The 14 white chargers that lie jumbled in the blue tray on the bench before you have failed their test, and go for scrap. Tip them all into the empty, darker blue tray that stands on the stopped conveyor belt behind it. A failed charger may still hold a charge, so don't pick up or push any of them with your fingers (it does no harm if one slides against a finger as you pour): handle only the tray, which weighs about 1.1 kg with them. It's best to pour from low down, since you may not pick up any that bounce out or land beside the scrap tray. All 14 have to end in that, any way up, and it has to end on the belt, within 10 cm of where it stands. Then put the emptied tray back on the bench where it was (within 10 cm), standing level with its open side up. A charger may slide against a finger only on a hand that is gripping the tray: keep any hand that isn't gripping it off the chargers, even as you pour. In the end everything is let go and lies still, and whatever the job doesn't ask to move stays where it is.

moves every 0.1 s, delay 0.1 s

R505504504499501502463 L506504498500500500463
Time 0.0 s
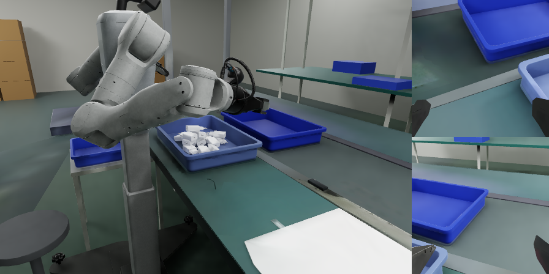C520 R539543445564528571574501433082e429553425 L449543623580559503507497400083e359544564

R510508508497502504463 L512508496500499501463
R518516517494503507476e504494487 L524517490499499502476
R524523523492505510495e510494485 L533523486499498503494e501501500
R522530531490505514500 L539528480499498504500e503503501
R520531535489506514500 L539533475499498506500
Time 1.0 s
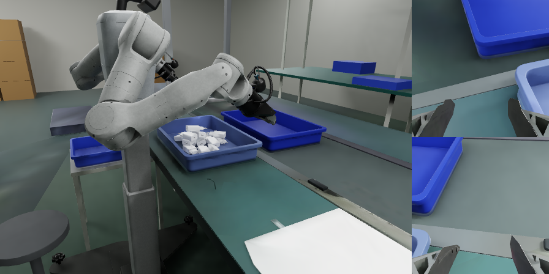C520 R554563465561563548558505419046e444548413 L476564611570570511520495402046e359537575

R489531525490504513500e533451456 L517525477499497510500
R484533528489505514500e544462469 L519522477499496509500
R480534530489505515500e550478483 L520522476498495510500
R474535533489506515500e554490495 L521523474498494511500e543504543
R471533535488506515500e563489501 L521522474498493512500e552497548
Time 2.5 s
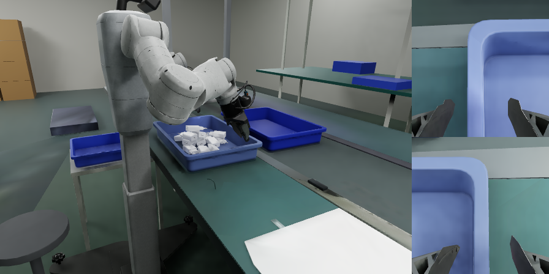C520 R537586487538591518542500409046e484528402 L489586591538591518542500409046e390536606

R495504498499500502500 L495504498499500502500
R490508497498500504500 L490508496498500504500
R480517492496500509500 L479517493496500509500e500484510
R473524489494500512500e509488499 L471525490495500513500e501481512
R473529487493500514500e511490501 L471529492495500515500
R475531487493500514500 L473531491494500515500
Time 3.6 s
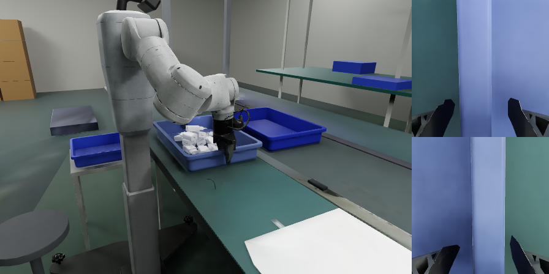C520 R519606480507600503542500409046e488528404 L471606583507600503542500409046e393532610

L499502499e502495504
Le502495504
hold
hold
hold
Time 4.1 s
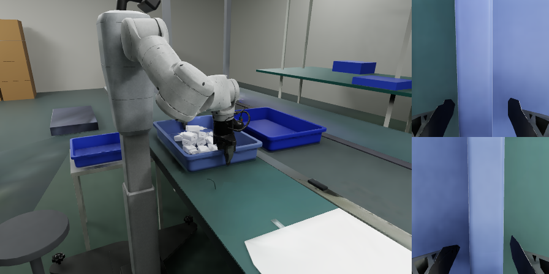C520 R519607480507600503542500409046e489527404 L471607583506600502542500409046e394531610

hold
R500500499500500500460 L500500500500500500460
R500500500500500500460 L500500500500500500460
R500500500500500500468 L500500500500500500468
R500500500500500500488 L500500500500500500488
R499500500500500500490 L500500499500500500491
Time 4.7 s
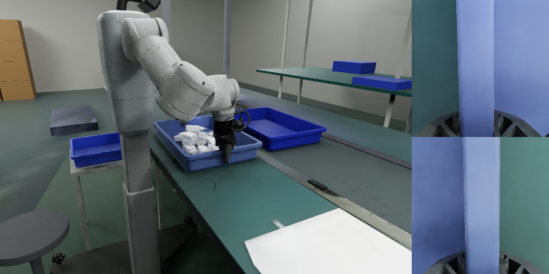C520 R520607480507600503542500409011e489527404 L471607583506600503542500409010e394531610

R499500500500500500490 L500500500500500500491
R500500501500500500490 L500500500500500500491
R499500501
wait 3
R500495501 L501495500
R501490501 L502490501501500499491
R506480504501499497490 L507480503502500497491
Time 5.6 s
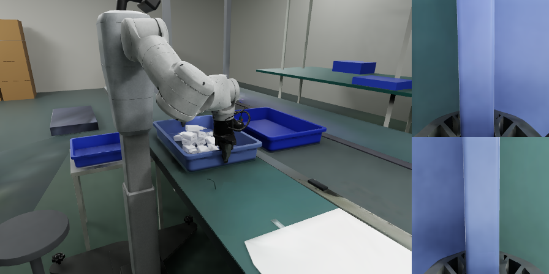C520 R519606479506600502542500409011e490525404 L470606583505600502543500410010e394529611

R510472506503499495490e509478496 L512471505502500495491e504479511
R519463511504500492490e511476496 L521462510504501492491e506476513
R526458514504500490490 L528457514505501490491
R539459521504500490490 L540458520505500490491
R548462526504500492490 L549461525504500491491
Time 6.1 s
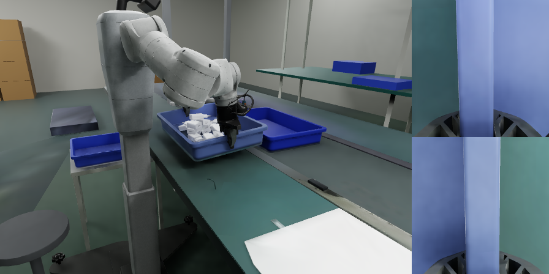C520 R528590484516598507542499409011e496521406 L480590588515599508542500409011e399524615

R554468532504500493490 L557468532503501492491e531500505
R555473535504501494490e533508533 L558472535503501493491e535497505
R554480537503501495490e538496535 L558477538503500495491
R556481536501501496490 L559480537502500495491
R557485536501500496490 L559485535501500496491
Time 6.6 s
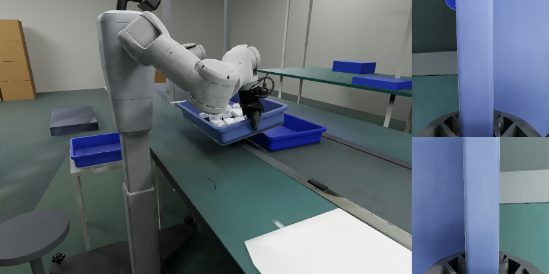C520 R551580499523597511541500409010e507526419 L503580603523597511542500409010e412524616

R557487535501501496490 L560487535501501496491e545494497
R557490534501501497490 L560488534501501496491e547488496
R557490534502501497490e524489545 L560487535502500497491
R556491532501501497490e521484545 L560488533502500497491
R554490532 L558485534503501497491
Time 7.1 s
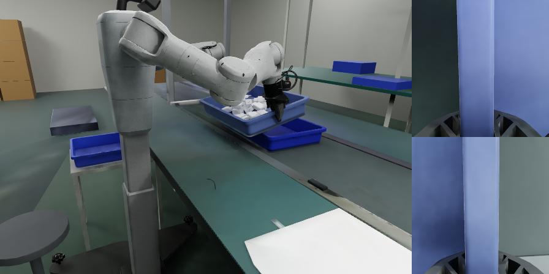C520 R581576518528595512541500409010e520524444 L534578622527596510541498409010e436517613

R546491529501501498491 L550483532503501497491
R538493523 L544484526503501498491
R527495514 L531488517503500499491
R520493508 L523489510503500499492
R510495504 L513492504
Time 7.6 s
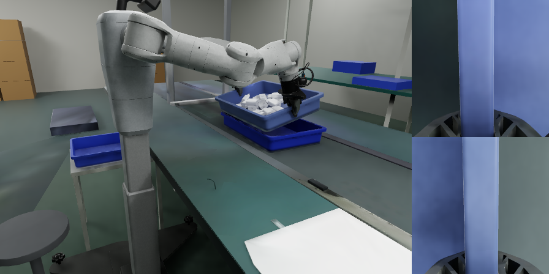C520 R597575528529595513540501409010e526516460 L550576633529595512541499409010e454501608

R504496501 L506494502
R502497501 L504494500
R502497501 L503495500
R502497501 L503495500
R502497501 L504495501
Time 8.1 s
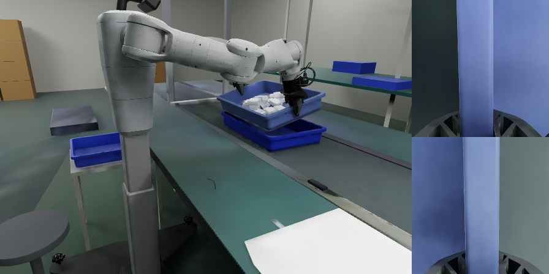C520 R598575529529595513540500408010e526513462 L551575633529595512541500409010e457500606

R501498501 L503496500
L502498500
hold
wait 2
R504497502501500498490 L505497502501500498491
R508495504502500496490 L509495503502500496491
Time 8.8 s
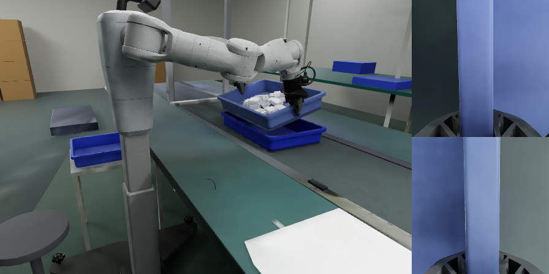C520 R599574529531594513540500408011e526513462 L553574634530594513540500409010e457499605

R516490508503500493490 L517490507503500493491
R522488510504500491490e502489500 L522488509504500491491
R524486511505500490490e503487500 L525486510504500489491
R526485509505500489490 L525486509504501489491e504494496
R525486509505500489490 L525487508504501489491e505495496
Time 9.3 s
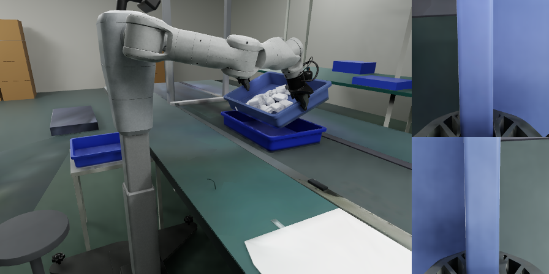C520 R610567534546587520540500408010e527510462 L564568639546587520540499408010e458499604

R523488510505500489490 L523487510505500490491
R524487510505500488490 L524488510505500489491
R524488510505500488490 L524491509505500488491
R524490510505500488490 L523493509505500488491
R523491510506500487490 L522493509506500488491
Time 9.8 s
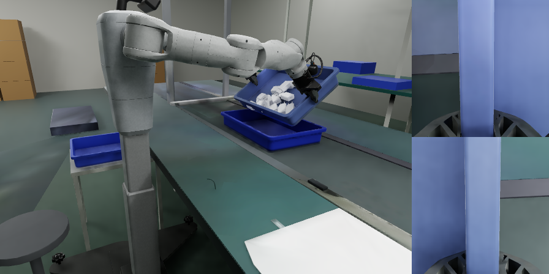C520 R622561539562574527540500408011e527510463 L576561644562574527540500408010e460499603

R521491510506500487490 L521493509506500487491
R519493509506500487490 L519495508506500487491
R517494508506500486490 L516496507506500487491
R515494507506500486490 L515496506506500487491
R512495506506499486490 L511498505505500487491
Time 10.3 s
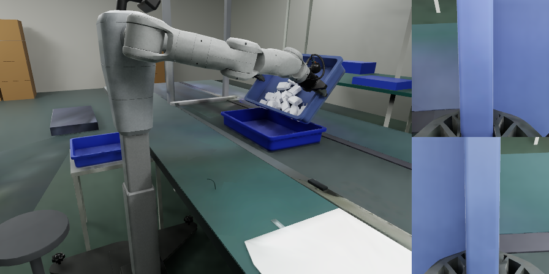C520 R633555544578552534540500408011e526513464 L587555649578552534540500408011e461503601

R510496505506499486490 L509499503505500486491
R507499503506500486490 L506502502505500486491
R505501502506500487490 L504504502505500487491
R502502501506500487490 L502504500505500487491
R500500499506500486490 L500502499506500487491e497524495
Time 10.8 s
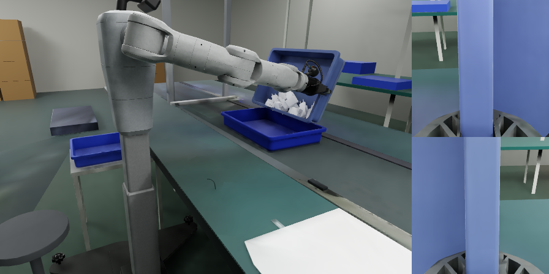C520 R637551546589523539540500408010e525519464 L591551651589523539540500408011e461512600

R496499499506500486490 L496502498506500487491e495523497
R494498498506500486490 L493503497504499486491
R490498497506500487490 L489503496505500487491
R488498495506500486490 L488502494505500487491
R485497494506499486490e491520496 L484501494505500487491
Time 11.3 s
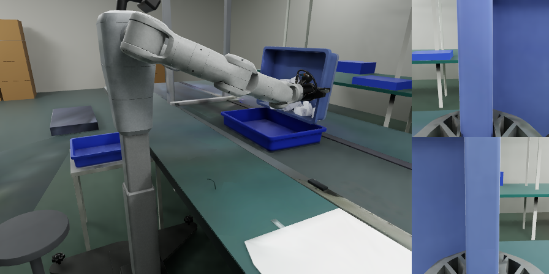C520 R635549545592498540540500408010e522525464 L589548650592497540540501408011e459520599

R483497493506499486490e491519496 L482500492505500487491
R481496492507500487490 L480499492505500487491
R480495492506500486491 L480499492505500487491
R479493492506500486491 L479497491506500487491
R479491491506500486491 L479495490506500487491
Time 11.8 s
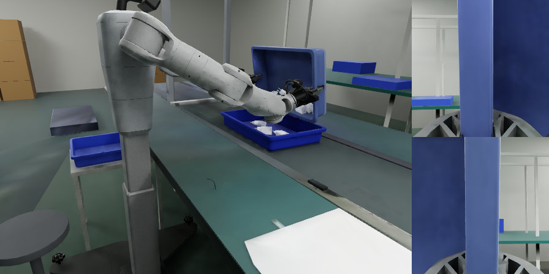C520 R626544541587469538540500408010e519532463 L580544646587469538540500408011e457526598

R481488492505500488491 L481492491505500488491e495516494
R483487492504500489491 L483491492504500490491e494514495
R488488495503499492491e494510497 L487494495501499492491
R492493497502499495491e493511497 L491498497501500495491
R496499497 L496501498
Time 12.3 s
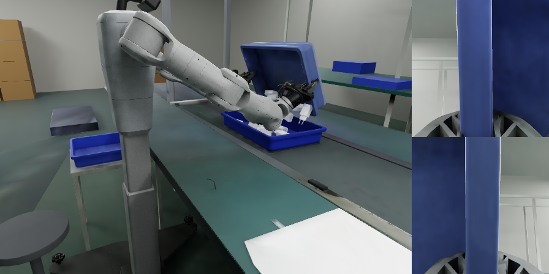C520 R618537537579449535540499408010e517536463 L572536642579449534540501408011e455532596

R498502500 L497506501
R499503500 L499506500
R499503500 L500505500
R499502500 L500505500
R499502500 L500505500
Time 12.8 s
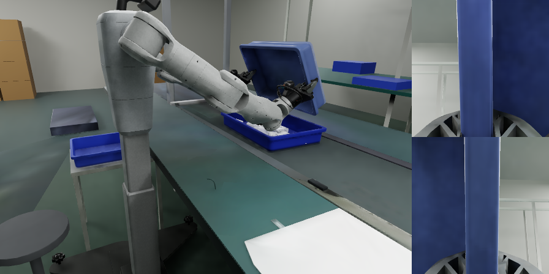C520 R617536537578448534540500408010e516537463 L571536642578448534540501408010e454533595

L500504500
L500503500
hold
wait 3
R502499502499500503491 L503500501498500503491
R505498503498500506491 L505499502497500506491
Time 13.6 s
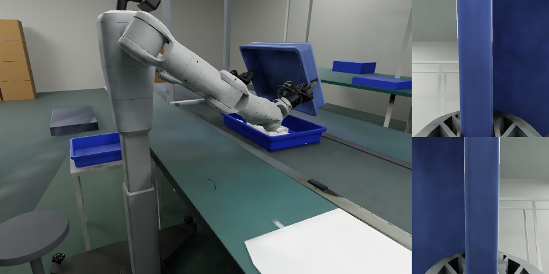C520 R617538537580451535540499408010e517536461 L571538642579451536540499409011e453532597

R509495504496500511491 L508494503496500511490
R512493506494500514491 L512492505495500514490
R513493507493499518491 L513492505493501518490e478484524
R513496507492499521491e504488482 L512495506492501520490e480484521
R509498506492499521491e503490486 L507498505491501520490
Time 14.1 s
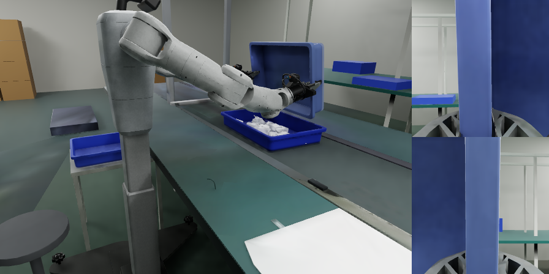C520 R624539540590481540540498408010e519531453 L578540645590482540541500409011e445526606

R507503504492500522491 L506501503491501521490
R503508502491500522491 L502504501491501521490
R500507500491500521491 L500505500491500520490
R494510497491500522491 L494508497491500521490
R490510496491501522491 L490507496491500521490e499490504
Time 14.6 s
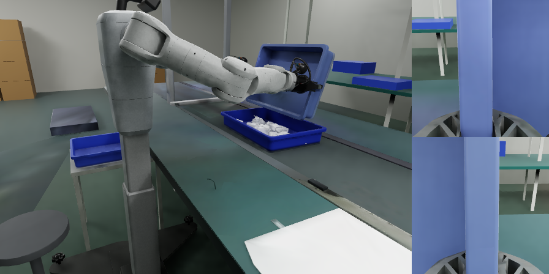C520 R624548540588528539540499409010e521526449 L577549645588529539541500409011e441517612

R482510494491500521491e502496501 L483506494492501521490e496492504
R477510491491500521490e501499502 L478509491491500520490
R464516483492501522490 L464513483491500520490
R454517477492500521490 L454513477491500520490
R447516471493499517490 L447512471493500517490
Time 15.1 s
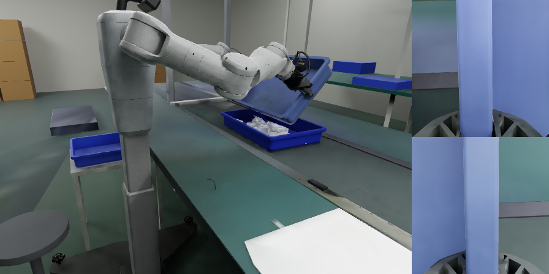C520 R610555534571563531540500408010e521523446 L564557638570564531541500409011e438514614

R444514467494499515490 L444511466494500514490e468506509
R442515466494499513490 L441513464495500512490e465507508
R443515466494499512490 L441515464495500511490
R442519467495499512490 L440517465495500511490
R442520467495499511490 L441518466495500511490
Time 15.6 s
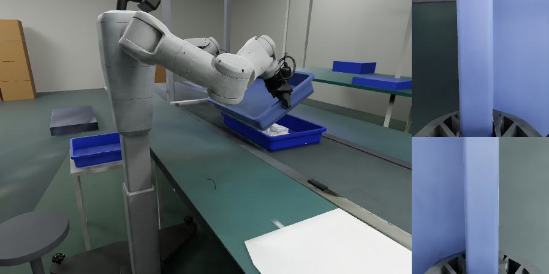C520 R582563516552582523540500409011e516523430 L535564621551583524542500409011e423514618

R442522467495499511490 L441521466495500510490
R442523467495499511490 L441522466495500510491
R441526467495499511490 L440524466495500511491
R441526466495499511490 L441525466495500511491
R443528465495499511490 L441527465495500511491
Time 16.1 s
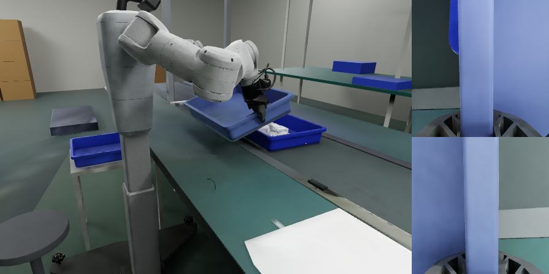C520 R553574499535592516541500409011e506517414 L506575603534593516542500409011e409512620

R444528465495499511490 L442528464495500511491
R447533468494499512490 L445533467495500511491e481505497
R450537471494499513490 L448537471495500512491e485507496
R459539479495500511490 L458540478495500511491
R467539484495500510490 L468538484496500509491
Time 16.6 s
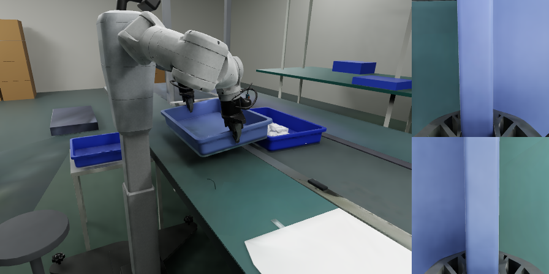C520 R526592483515599507542500409011e498511404 L478592586514599507542500409010e400513618

R479533490497500507490 L479532490497500506491
R486527493498500506490 L487527493498500505491
R492520495498500504490 L493520496498500503491
R495515497 L495515497
R496511498 L497510498
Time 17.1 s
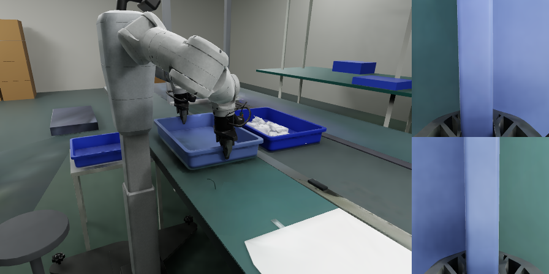C520 R520603480508600504543500410010e497513404 L472603583507600503543500409010e400516618

R497508498 L498507498
R498506498 L499505499
R498505498 L499504499500500501491
R498504498 L499503499
R498503498 L499502499
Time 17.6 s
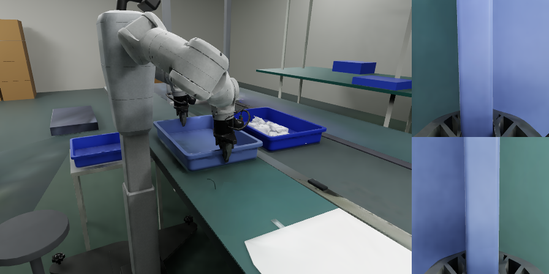C520 R520606480508600504543500409011e497515405 L471606583507600504542500409011e400517617

R498502499 L499502499
R498502499 L499502499
R498502499 L499502499
R498502499 L499502499
R497502499 L499502499
R497502499 L499502499
R498502499499500502535 L499502499499500500536
R498501499499500502535 L499502499499500500536
R499501498500501501527 L498502500500500500528
R501501497499501500508 L498501501501500500508
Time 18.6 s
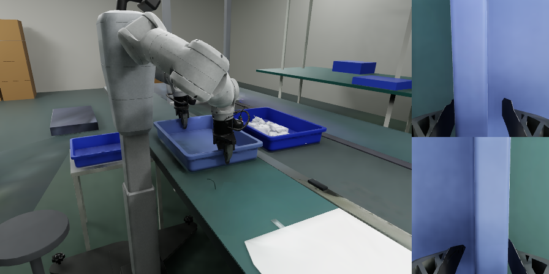C520 R519606481507600504543501410044e498515405 L471606583507600503542500409044e401517617

R500501497
hold
hold
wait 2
R504492502501500498500 L504492502501500498500
R509483504502500496500 L508483504502500496500
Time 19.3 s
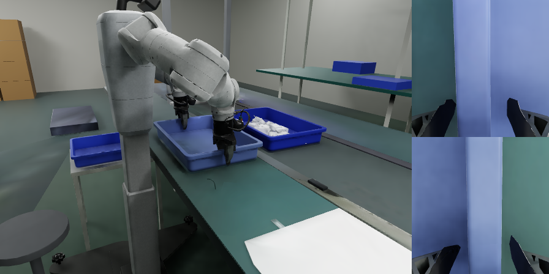C520 R519606480507600503542500409045e497515405 L471606583507600503542500409045e400517617

R521467510505500490500 L521468510505500490500
R530457514507500484500 L531457514507500485500
R537455518509499480500 L539454519509500480500
R540457520510499479500 L543456521510500478500
R539465519510500480500 L540465519509500480500
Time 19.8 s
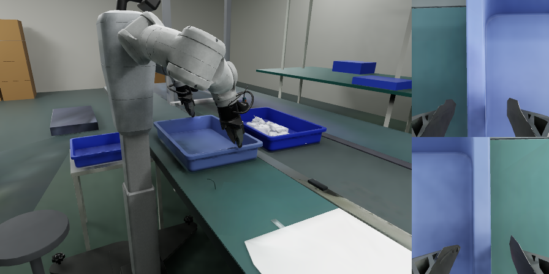C520 R533589486530594514542500409045e496508402 L484589589530594514542500409045e397512618

R536472518509500481500 L537472516508500481500
R524483512506500487500 L525482512506500487500
R514490507504500492500 L515489507504500492500
R506496504502500496500 L508495503502500496500
L503499500
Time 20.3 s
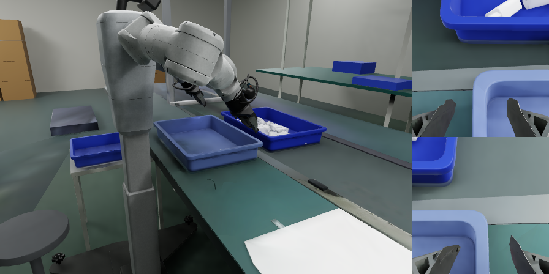C520 R547579492552582524542500409045e495506401 L498579596551582525543500410045e396511618

hold
hold
hold
hold
hold
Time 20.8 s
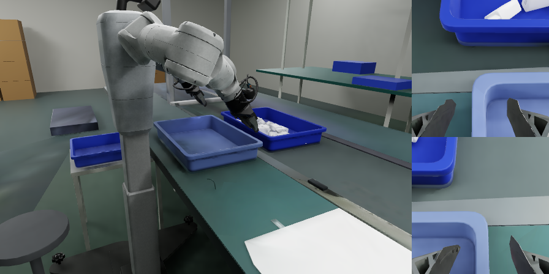C520 R547579492553582524542500409045e495506401 L498579596552582525542500409045e396511618

hold
hold
hold
hold
hold
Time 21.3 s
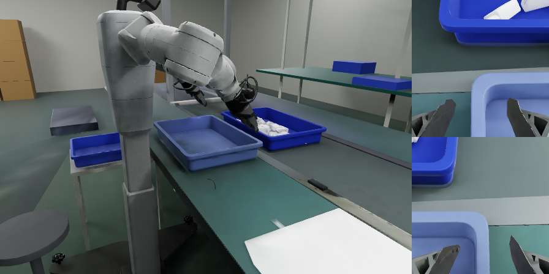C520 R547579492553582524542500409045e495506401 L498579595552582524542500409045e396511618

hold
hold
hold
hold
hold
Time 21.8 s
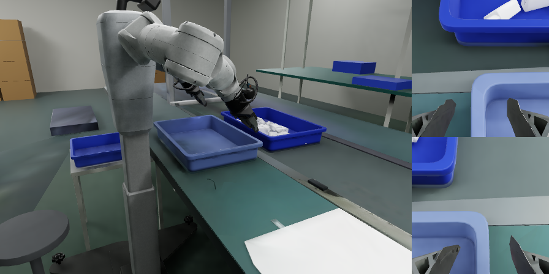C520 R547579492553582524542500409045e495506401 L498579595552582524542500409045e396511618

done
